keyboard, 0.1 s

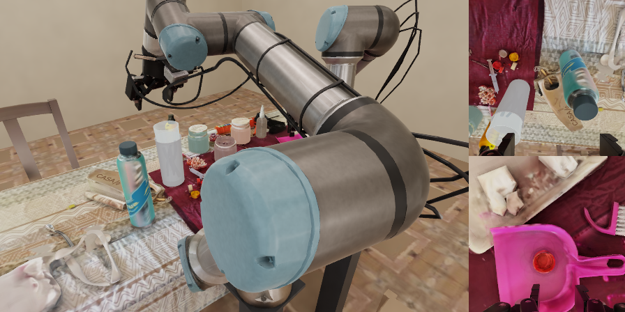R 278 610 1274, 0 100 -1, 6 -1 -100, 40. L -216 262 730, -30 88 36, -74 2 -67, 87. Camera 688, 0 50 86, 100 0 0

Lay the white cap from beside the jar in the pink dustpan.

R> a13 r10 s9 e2 x1
